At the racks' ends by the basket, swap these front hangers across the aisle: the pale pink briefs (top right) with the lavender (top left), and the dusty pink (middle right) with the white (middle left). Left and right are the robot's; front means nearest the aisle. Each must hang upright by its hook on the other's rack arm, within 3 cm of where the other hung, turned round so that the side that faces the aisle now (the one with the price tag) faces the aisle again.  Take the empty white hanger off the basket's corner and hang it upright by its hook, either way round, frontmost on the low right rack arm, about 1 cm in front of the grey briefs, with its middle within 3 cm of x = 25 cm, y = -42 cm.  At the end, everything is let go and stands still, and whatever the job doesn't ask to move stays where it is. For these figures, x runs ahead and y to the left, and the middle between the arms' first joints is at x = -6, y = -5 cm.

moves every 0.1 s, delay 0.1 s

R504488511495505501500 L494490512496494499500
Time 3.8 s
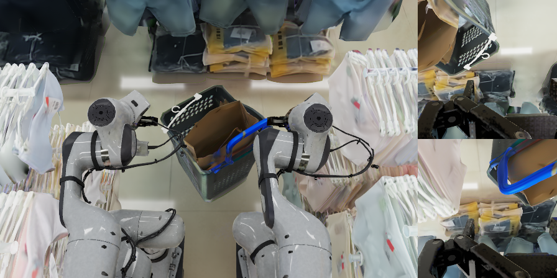C562 R562751403500587549400497505088e540704257 L437753406505589546400503505088e439704260

R508477522490510502500 L488480523491489498500
R511466532486513502500 L484471533487485499500
R512464532486515503500 L484468533487483499500
R511461528487516502500 L483465528488483499500
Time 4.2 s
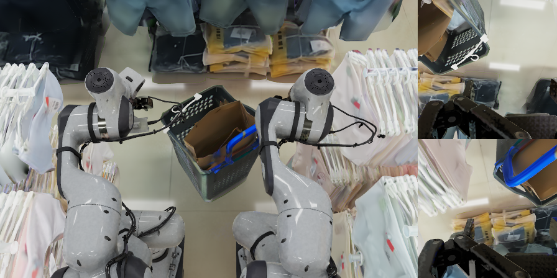C562 R566739414504594533403496524088e540691275 L431743418498595533402504482088e442692276

R511461528486516502500 L483464527488483499500
R511462528487517501500 L485462525489481500500
R512461526488518500500 L487461523489481501500
R510460519490519498500 L487458515491481503500
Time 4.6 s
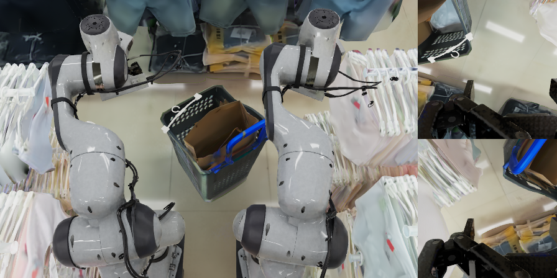C562 R571724425508599514413500549088e541681300 L425728428492598516410500456088e445682299

R508461516491520497500 L487457512493480504500
R508465511494520495500 L491457503496480506500
R508468507496520494500 L493456496497480508500
R505472497500519491495 L496457484499481510495
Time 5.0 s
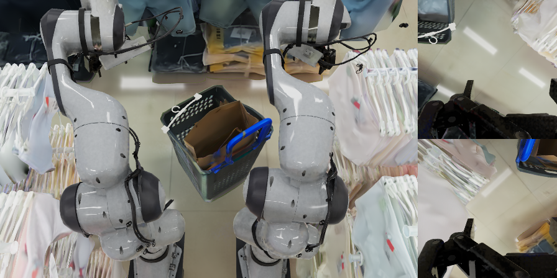C562 R575711430516599503429509570088e543679316 L420712430483598507426491434088e446679312

R504475492501518489495 L497458478501482512495
R503478485503517487494 L494462472503483513493
R505478482504516487500 L491465469504484513500
R507477476505515487500 L487470466505484513500
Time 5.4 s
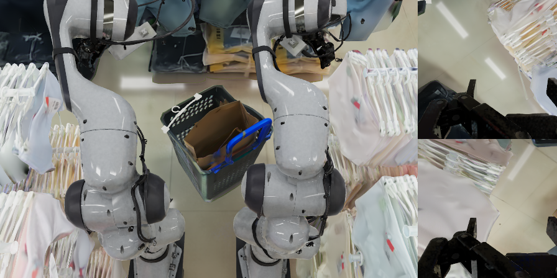C562 R577700426532595499453517587082e542679317 L418695421465593503449483416082e449679311

R509477473506515486500 L484473465506484513500
R512476469507514486500 L481477462507484512500
R513475467508514486500 L478480461508484512500
R515475464509512486495 L476483460508485512495
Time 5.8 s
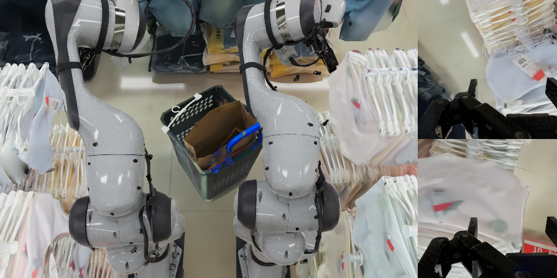C562 R581689414551586499477514596081e538680308 L410683405448585501474485404081e452681302

R516475464509510486495 L475485460508486512495
R515480468508508489500 L477489465508488510500
R513484474507506492500 L479491470507490509500
R510489483505504494500 L483495477506492507500
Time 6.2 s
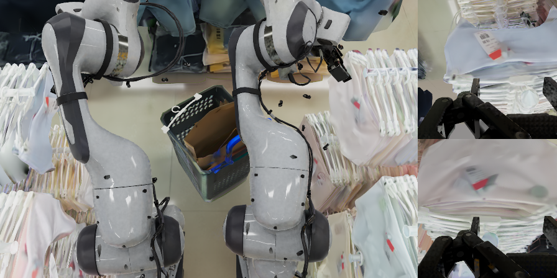C562 R588678398566575501495503600076e532683295 L399676387434575499498496400076e457685289

R508492486504502495500 L485496481505494506500
R504496493502501497500 L492498491502497503500
R502500499 L498500498
R501501502 L500501502
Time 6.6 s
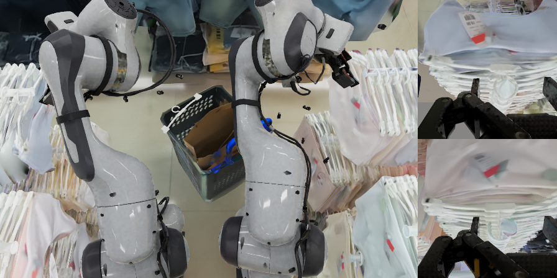C562 R589676394569572502497500600076e530684290 L395675382430572498503500400076e459688284

hold
hold
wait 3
R512502501 L488502499
R525505502 L476505499
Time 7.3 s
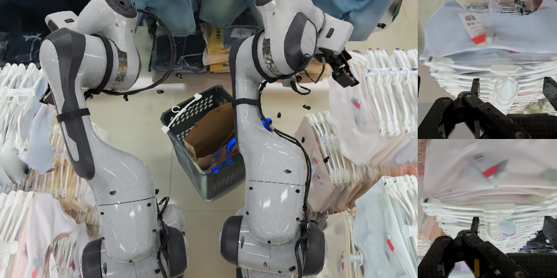C562 R591676395570572502497500600076e530684291 L394675382430572497504500400076e459687284

R533508502 L468508500
R530508503 L470508500
R523506502 L476506499
R520505502 L480505499
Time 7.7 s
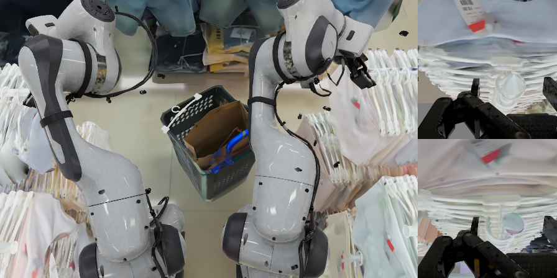C562 R603679395570572502497500600076e531684291 L382678382431572497504500400076e458687284

R515505502500499501494 L486505500500500500494
R511504501500499501494 L490504500500500500494
R506503501500500500460 L494502501500501500460
R502502501500500500460 L496500500500501500460
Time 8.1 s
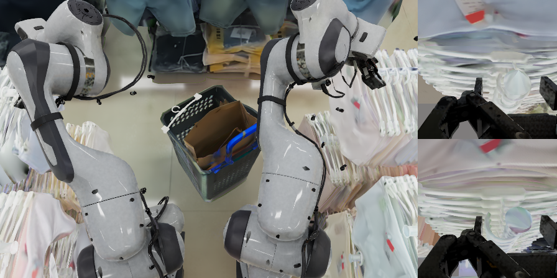C562 R608680395569572502496500600069e532684291 L378679382431572497504500400068e457687284

R501501501500500500460 L498500500500500500460
R501500501500500500460 L499500500500500500460
R501500501500500500460 L499501500500500500460
R500501501500500500460 L499501500500500500460
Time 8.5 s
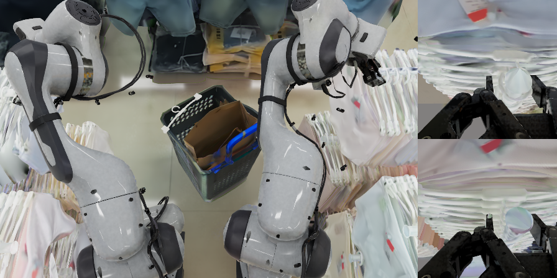C562 R608680396569572502497500600047e532684291 L377679382431572497504500400047e457687284

R500501501500500500460 L499501500500500500460
R492496500500500500460 L505496500
R485491500 L511491500500501501490
R476492499 L520492501
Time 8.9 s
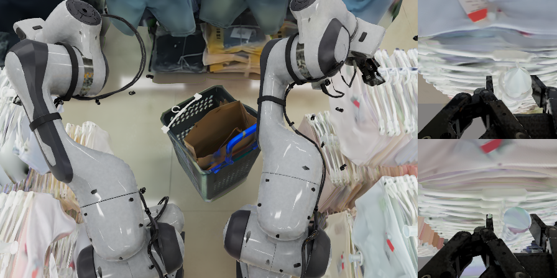C562 R606678396570572503496500600047e532684291 L379677382430572498504500400047e457687284

R474498498 L524498501
R470501500500498501490 L529501500
R466500500500497501490 L532499500
R460499508500491500490 L538493492501504500490
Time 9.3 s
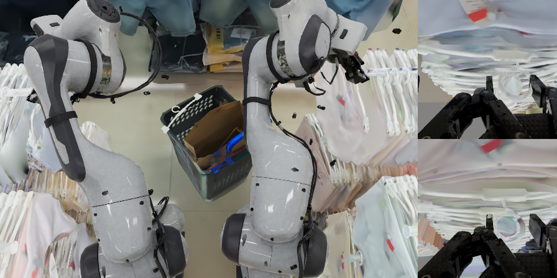C562 R595678396569572504494500600047e530684290 L388677382430571498503500400047e459688283

R457499517500485500490 L540488486501507500490
R455499523501481500490 L545482477500510499490
R456500523500479500490 L549480476500511499490
R455500523500478500490 L549479475500512500490
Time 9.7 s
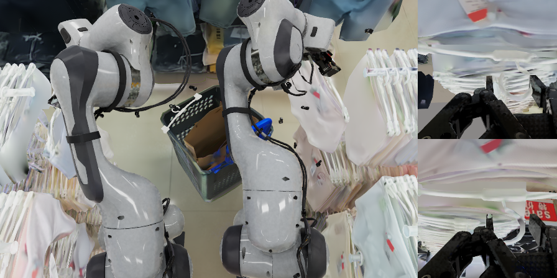C562 R576677405566572520471500596047e531685287 L406671376430571506492501400047e461692276

R455499521500479501490 L548479471500512500490
R454498516500479501490 L540482460500511499490
R453498514500479500490 L533483453500511499490
R452498512501479500490 L523487446500510500490
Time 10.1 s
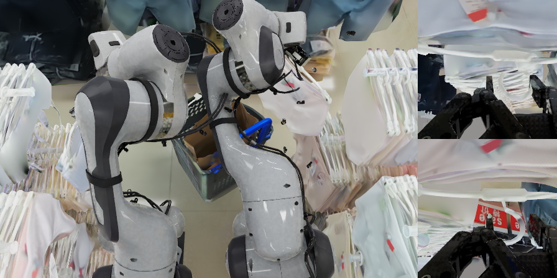C562 R556676414556572541441500581047e534686284 L424662361432571518475501403047e462698269

R452498510500479500490 L518490444500509500490
R451498509500478500490 L512493443499508500490
R451497508500478500490 L508493442500507499490
R451497507500479501490 L503495441500506499490
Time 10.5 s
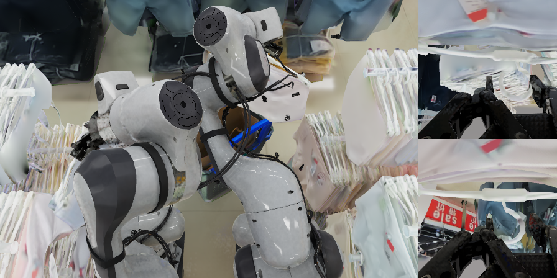C562 R535675419540572557418500558047e538686281 L431658337435571526463500407047e461706259

R451497506500479501490 L501495441500506500490
R450496506500478500490 L499496446500505501490
R450496505500478500490 L498497450500505500490
R450496504500479501490 L497498461499504500490
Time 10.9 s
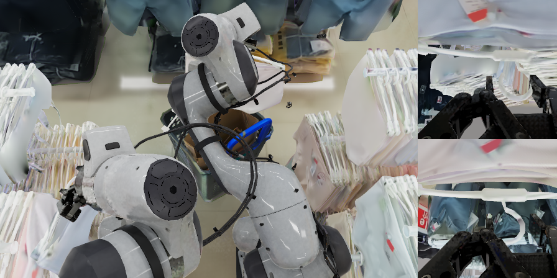C562 R510673422517572568403501524047e542686283 L431656310438571532455501411047e460713253

R450496503499479501490 L497498468
R450497500499478500490 L497499478500501500490
R450497498500478500490 L498499483
R451498494500478501490 L499499491
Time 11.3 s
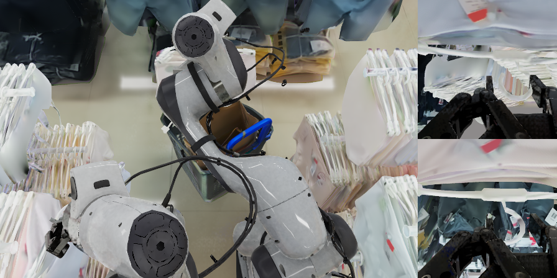C562 R488672422495572569400501492047e546684287 L430656299439572534453501412047e459715252

R450498492500478501490 L500500498
R451498490499479501490
R451499489499479500490
R452499487500478500490
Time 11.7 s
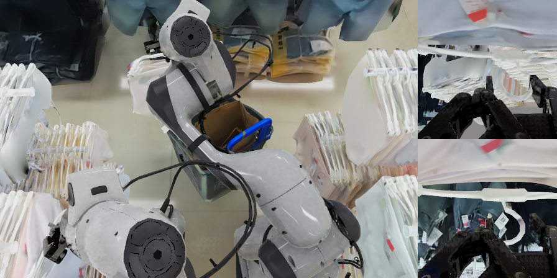C562 R466672418473572564408500460047e549682292 L430656299439572533453501412047e460715252

R452499485500478501490
R452500483500478501490
R452500482500478500490
R452500481499478500490
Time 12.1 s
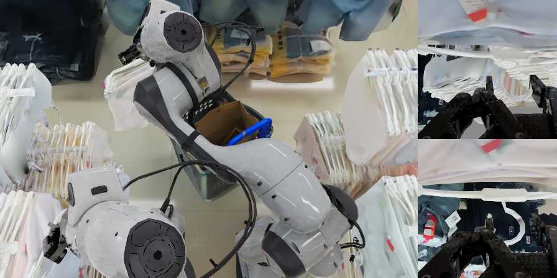C562 R448672412455572554424501435047e549681298 L430656299439572533453501412047e460715252

R453500479499478500490
R453500477499478501490
R454501476499479501490
R454501476500479500490
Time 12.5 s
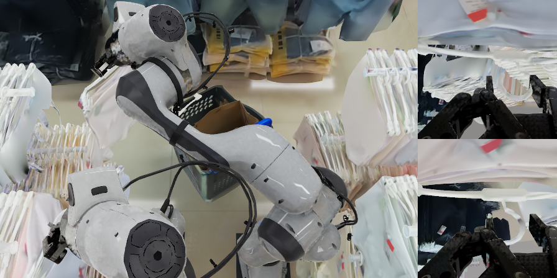C562 R427673403441572536448500414047e546679307 L430656299439572534453501412047e460715252

R454501475500478500490
R455501473499478500490
R457501473499479500490
R462501476500482500490
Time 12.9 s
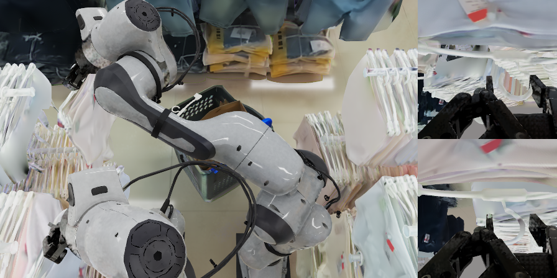C562 R408674392432572515478500402047e539679316 L430656299439572534453501412047e460715252

R466501479500485500490
R473500481500487500490
R476499483499488500490
R488499491499493500490
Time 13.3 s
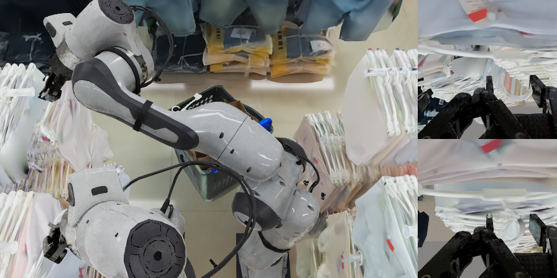C562 R393675383431572499502500400047e531681324 L430656299439572534453501412047e460715252

R497498497
R502498498
R502499497
hold
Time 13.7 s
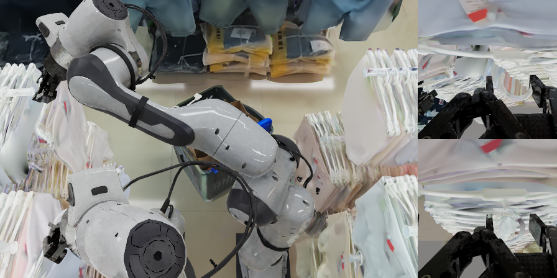C562 R392675382431572497504500400047e528681326 L430656299439572534453501412047e460715252

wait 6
R497502501
R493504501
R490504501
R489503501
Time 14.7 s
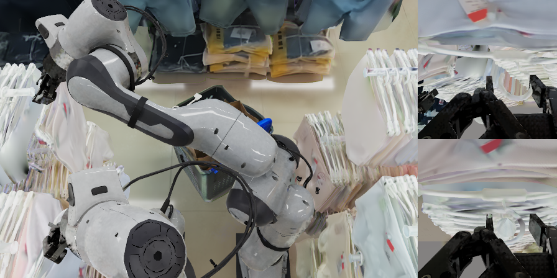C562 R390677382431572497504500400047e528682326 L430656299439572534453501412047e460715252

R490501501
R489500501
R489499501
R489499501
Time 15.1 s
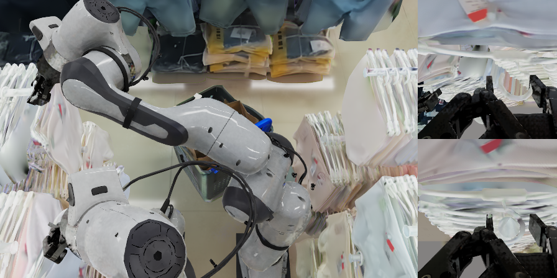C562 R387677382431572497504500400047e526683328 L430656299439572534453501412047e460715252

R489499500
R489499500
R489499501
R489499501
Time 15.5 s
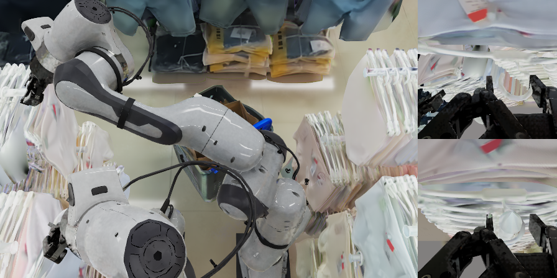C562 R383677382431572497504500400047e522684330 L430656299439572534453501412047e460715252

R489500500
R490500500
R492503501
R493505501
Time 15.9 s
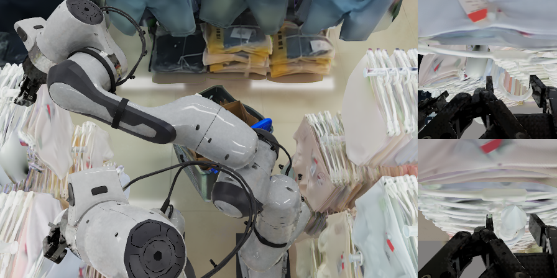C562 R379678382431572497504500400047e519685332 L430656299439572534453501412047e460715252

R496505500500501500520
R498504500500501500520
R499503499500500500520
R499501500500500500513
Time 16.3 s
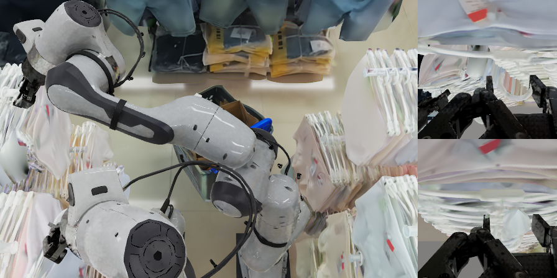C562 R378679382431572497504500400057e519686332 L430656299439572534453501412047e460715252

hold
hold
hold
R510496501
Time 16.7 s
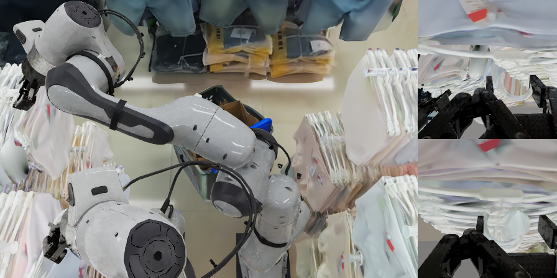C562 R378679382431572497504500400066e520685331 L430656299439572534453501412047e460715252

R520493501500501500500
R531491501
R533493500
R524515506499499501500
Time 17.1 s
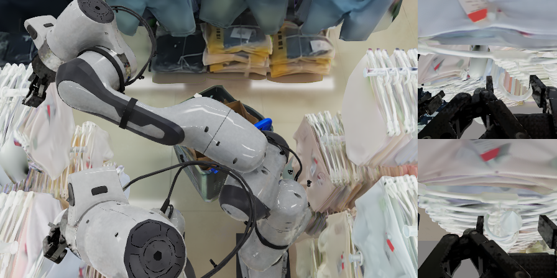C562 R387676382431572498503500400066e525683328 L430656299439572534453501412047e460715252

R514535511498498502500
R504553513498498503500
R501555510498498504500
R504556504499499504500
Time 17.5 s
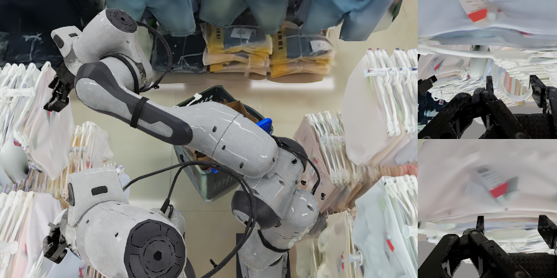C562 R392691386429570494506497400066e532681323 L430656299439572534453501412047e460715252

R508557502500500504500
R510557498501501504505
R510556496501501504505
R510556495501501504507
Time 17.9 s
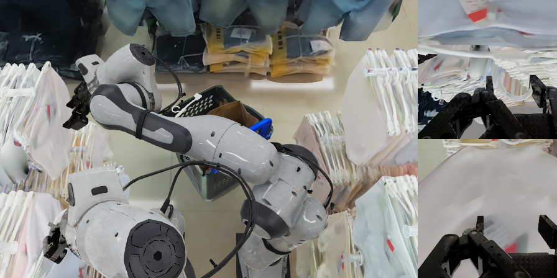C562 R395719387425566494506497400072e537679318 L430656299439572534453501412047e460715252

R510556496501502504500
R511554496501502503505
R510551495502501503500
R509540495502501503500
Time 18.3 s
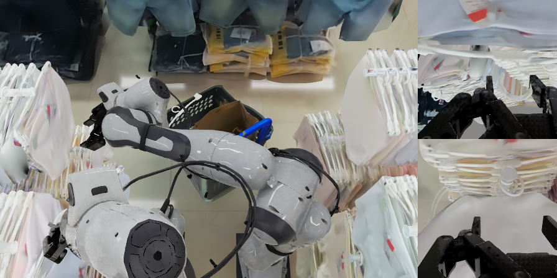C562 R399743385423563496504499400077e539679315 L430656299439572534453501412047e460715252

R507534496501502503500
R505526497
R504523498
R502512500
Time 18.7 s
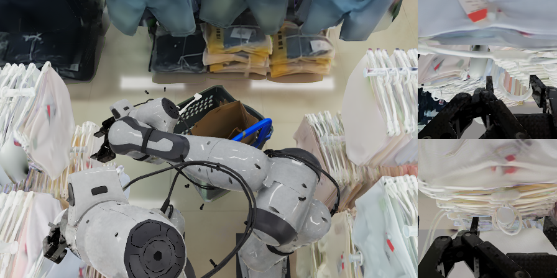C562 R402754383421562498503499400077e538679315 L430656299439572534453501412047e460715252

R500503500
R499498501
hold
hold
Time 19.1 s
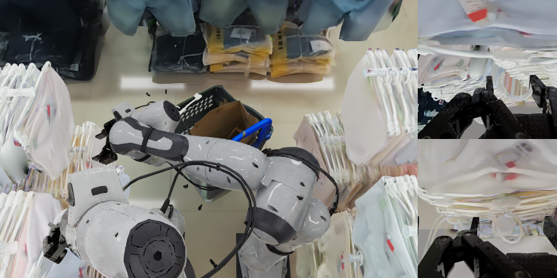C562 R402756383421561498503500400077e538679316 L430656299439572534453501412047e460715252

hold
hold
R488503500501500501500
R476506500
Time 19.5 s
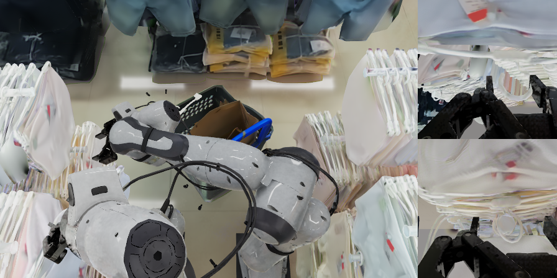C562 R402756383421561498503500400077e537679317 L430656299439572534453501412047e460715252

R468508501
R469507502
R475504501
R479505500
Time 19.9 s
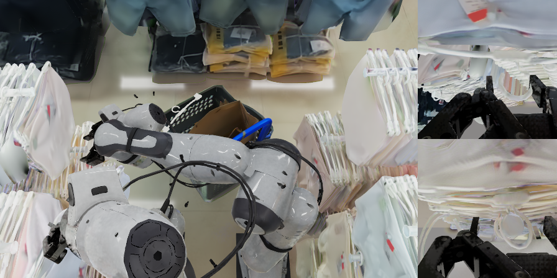C562 R389759383421561498503500400077e529681323 L430656299439572534453501412047e460715252

R486504500500500500494
R489503501500500501494
R494501500500500501460
R496501500500500500460
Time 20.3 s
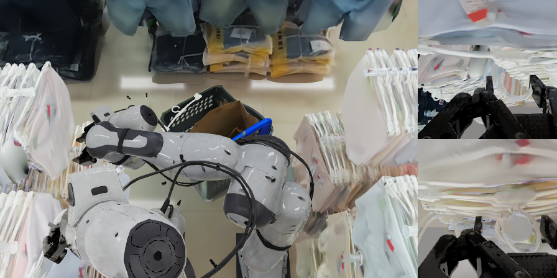C562 R384760383420560498503500400069e525682325 L430656299439572534453501412047e460715252

R498500500500500500460
R499500500500501500460
R499501500500501500460
R499501499500500500460
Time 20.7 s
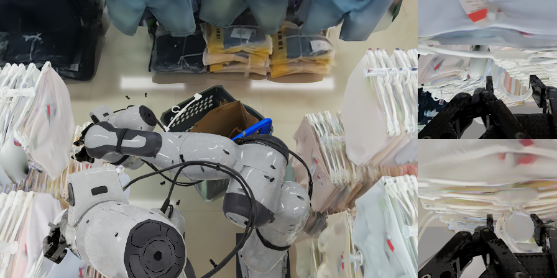C562 R384760384420560499502501400046e524683326 L430656299439572534453501412047e460715252

R500501499499500500460
R500501499499500500460
R508496499499499500490
R516491499499499499490
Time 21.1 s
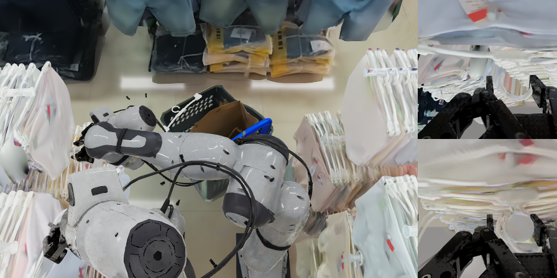C562 R384760383420560498502500400046e525682325 L430656299439572534453501412047e460715252

R526492500
R528495501
R532498504500502500490
R535493507500503500490
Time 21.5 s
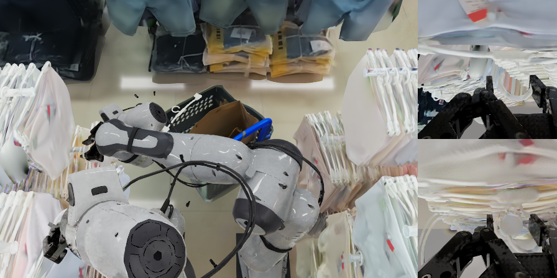C562 R395758384421561498502499400046e533680319 L430656299439572534453501412047e460715252

R541483512500509500490
R543477516500514500490
R547473520501517500490
R549472522500519500490
